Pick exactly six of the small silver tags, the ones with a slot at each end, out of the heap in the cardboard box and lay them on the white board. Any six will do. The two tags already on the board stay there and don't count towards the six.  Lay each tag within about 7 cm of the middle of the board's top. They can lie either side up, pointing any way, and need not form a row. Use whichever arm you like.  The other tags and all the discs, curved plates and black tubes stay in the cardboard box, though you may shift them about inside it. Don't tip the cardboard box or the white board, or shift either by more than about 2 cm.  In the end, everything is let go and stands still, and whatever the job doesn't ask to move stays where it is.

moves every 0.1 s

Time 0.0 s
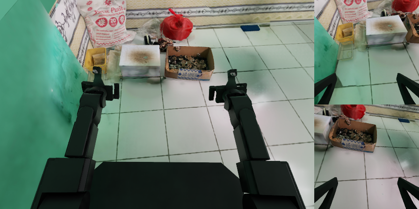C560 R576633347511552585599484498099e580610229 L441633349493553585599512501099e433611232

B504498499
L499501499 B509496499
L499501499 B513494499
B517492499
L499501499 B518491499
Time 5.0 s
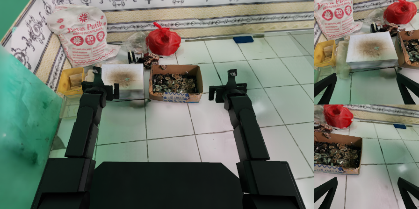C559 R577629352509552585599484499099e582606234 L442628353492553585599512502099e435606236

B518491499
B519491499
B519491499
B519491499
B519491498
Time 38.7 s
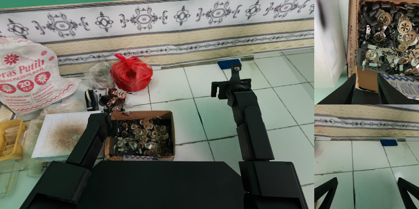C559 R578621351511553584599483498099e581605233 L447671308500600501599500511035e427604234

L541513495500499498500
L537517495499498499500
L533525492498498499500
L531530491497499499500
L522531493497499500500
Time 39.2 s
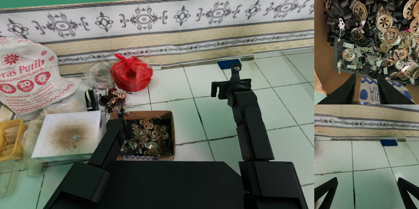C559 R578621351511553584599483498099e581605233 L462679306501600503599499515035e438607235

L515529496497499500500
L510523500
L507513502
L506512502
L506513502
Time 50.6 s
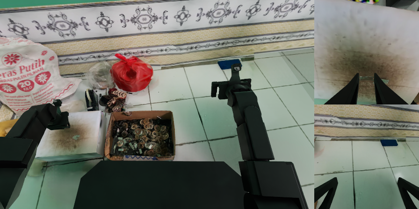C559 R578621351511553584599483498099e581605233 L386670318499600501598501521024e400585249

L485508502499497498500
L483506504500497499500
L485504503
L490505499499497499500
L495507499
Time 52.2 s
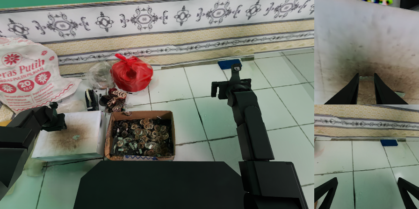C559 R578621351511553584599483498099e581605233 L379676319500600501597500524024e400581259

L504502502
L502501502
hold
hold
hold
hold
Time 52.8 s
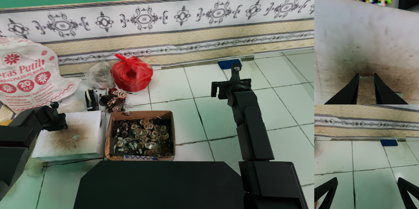C559 R578621351511553584599483498099e581605233 L379676319500600501597499524024e400581260

L501500501500500500514
L500501500500500500507
hold
hold
hold
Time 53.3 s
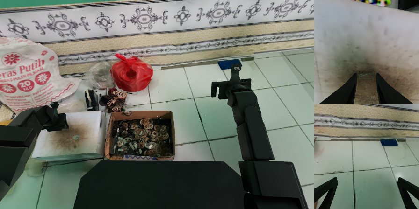C559 R578621351511553584599483498099e581605233 L379676319500600501597499524032e400581260

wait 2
L505493499
L511485498
L524484501502502499500
L531487500501501499500
L538490503
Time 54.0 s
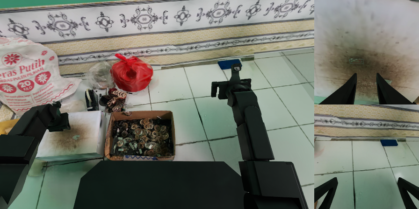C559 R578621351511553584599483498099e581605233 L387671316499600496597502526032e401586250

L543493503502502498500
L541495498
L538496497500501499500
L537497495499501499500
L539498496
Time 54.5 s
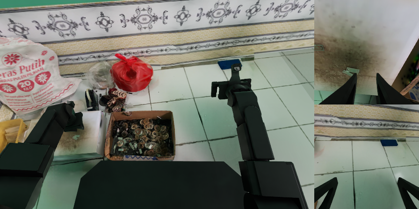C559 R578621351511553584599483498099e581605233 L406669315502600494596500527032e408592245

L539499494499502499500
L540500492
L539500494499501499500
L540500493498501499500e510507496
L539500493498501499500e509506498
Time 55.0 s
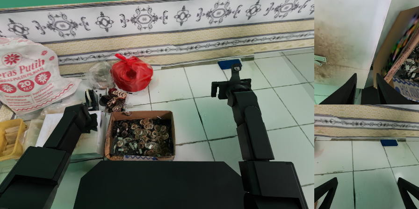C559 R578621351511553584599483498099e581605233 L423669312502599490596501528032e415597243

L539499492498502498500
L541500492498501497500
L540501491
L539500491498501499500
L539500490497501498500e510505501
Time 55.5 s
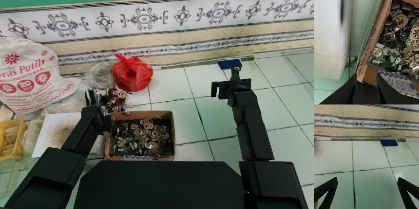C559 R578621351511553584599483498099e581605233 L441669309504599485596500529032e423601243

L540502492498501498500e509504503
L538501493
L539502494499501498500
L540504493499501497500
L537508492498501498500
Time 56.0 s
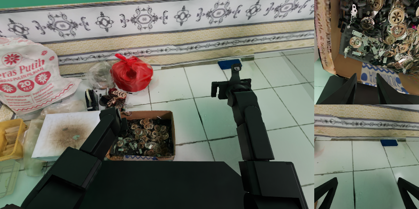C559 R578621351511553584599483498099e581605233 L457671306506598482596499530032e430603245

L534512490e514503507
L531519487497500499500e513503507
L527520488496501499500
L525524489496499499500
L524527487497499499500
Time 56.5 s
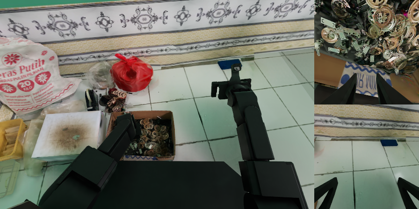C559 R578621351511553584599483498099e581605233 L473680301507598480595499530032e439605247

L513519489497499499500
L507519489496500499500
L505521493
L506521491497498499500
L505513492497498499500
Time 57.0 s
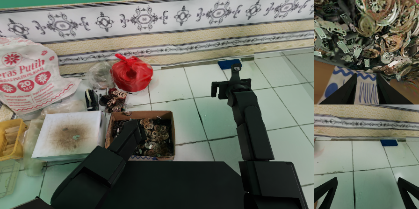C559 R578621351511553584599483498099e581605233 L478689297508597477596500529032e445605249

L501511495
L500511498
L502511496
L502510495e499499505
L500509496e498499505
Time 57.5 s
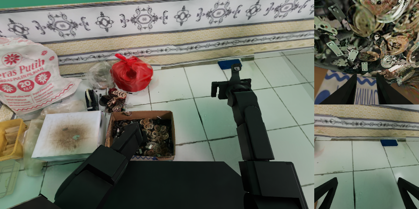C559 R578621351511553584599483498099e581605233 L479693296509597476595499531032e447605250

L497508498
L497509497
L498509496
L501505496
L502502498
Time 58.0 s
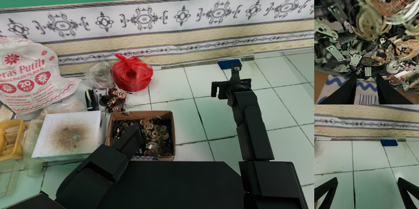C559 R578621351511553584599483498099e581605233 L478696295507597476596500529032e447605252

hold
hold
L502503499500499499493
L502506499500499499493
L502508497
L501506498
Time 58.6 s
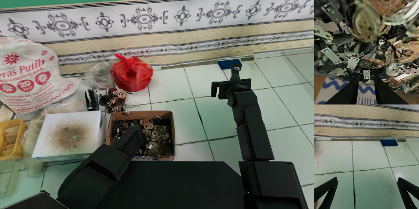C559 R578621351511553584599483498099e581605233 L479698295507597476596500529025e448604253

L501503498
hold
hold
hold
L501504499
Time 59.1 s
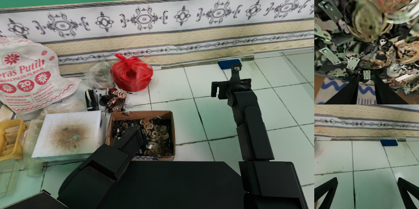C559 R578621351511553584599483498099e581605233 L479698295508597476596500530025e448604253

L501507499
L501507497
L500504497
L499502498
hold
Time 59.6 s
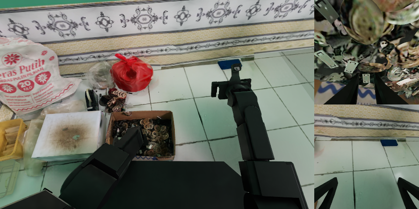C559 R578621351511553584599483498099e581605233 L479700294508597476595500530025e449604254

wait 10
L500502500500500500495
L500502499500500500495
L499501500500499500495
L500500501500500500495
L501500501500500500495
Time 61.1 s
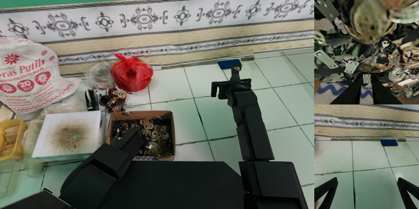C559 R578621351511553584599483498099e581605233 L479700294508597476595499530016e449604254

L501500502500500500495
L500500501500500500495
L500500502500500500495
L500500502500500500495
L500500502500500500495
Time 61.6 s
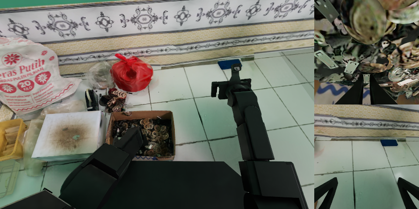C559 R578621351511553584599483498099e581605233 L479700294508597476595499530009e449604254

L500500501500500500495
L500500501500500500495
L500500501500500500509
hold
hold
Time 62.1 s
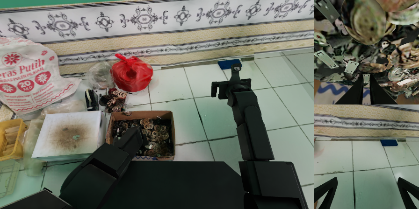C559 R578621351511553584599483498099e581605233 L479700294508597476595500531010e449604254

hold
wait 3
L500497501
L500492502
L500485505
L499480507
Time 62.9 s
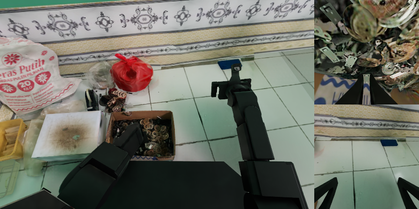C559 R578621351511553584599483498099e581605233 L480695296510596474595499532010e448604254

L494476505503501501500
L493472505
L489468509503501500500
L485465513504501500500
L479469513505500501500
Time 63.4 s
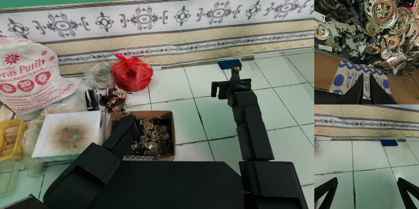C559 R578621351511553584599483498099e581605233 L474680301509597476594499533010e439604250

L476475510504500501500
L474482506503500501500e472494499
L470485507503499502500e470492500
L467487508503500502500
L469488511503499501500
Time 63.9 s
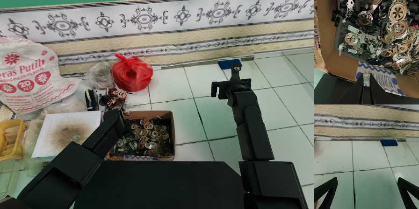C559 R578621351511553584599483498099e581605233 L459672304507598479594500535010e426600250

L470490511503498500500
L466491512503498500500e473488503
L464493511503498501500e472487504
L460494512504500504500
L466497509503499501500
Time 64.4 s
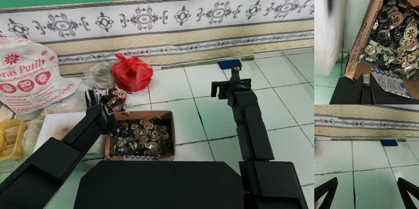C559 R578621351511553584599483498099e581605233 L444669310508598484593499537010e415595251

L466500507502497501500
L460502506501496502500
L459502505501497502500e479487504
L458502505501497502500e479486504
L456501505501498504500
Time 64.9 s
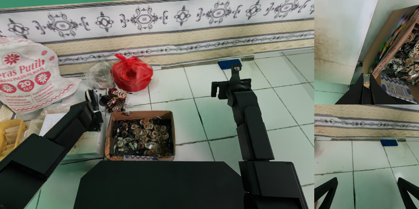C559 R578621351511553584599483498099e581605233 L427669314507599488592498540010e407590252

L461503504500497502500
L462503504500497501500
L459502506501496502500
L457502505501496502500
L459503504500496501500
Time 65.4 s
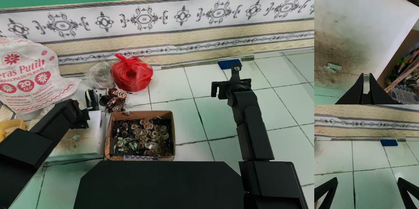C559 R578621351511553584599483498099e581605233 L410669318507599491591498542010e402586254

L458503503500496502500
L458503504500496502500
L462504502500496502500
L473503500499496501500
L478505498
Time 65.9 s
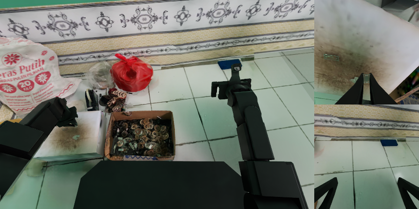C559 R578621351511553584599483498099e581605233 L396670321505600492590499544010e400581259

L479507499500498501500
L479507499500497501500
L483506497
L487505497
L493507497
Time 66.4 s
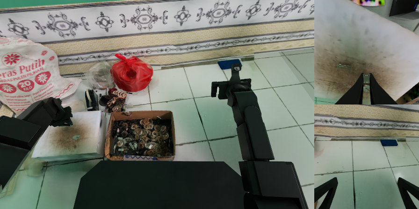C559 R578621351511553584599483498099e581605233 L388672323505600494589499546010e400579264

L497509497
L500511496
L503510496
L503510496
L500510497
